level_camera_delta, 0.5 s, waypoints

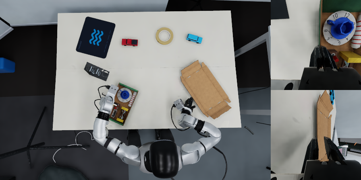R 338 1173 70, 37 52 77, 49 -82 31, 18. L -145 1178 80, 10 97 22, 92 0 -40, 2. Camera 1222, 0 99 11, 100 0 0

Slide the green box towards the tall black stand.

R501500500500500499499 L427499485500468500498
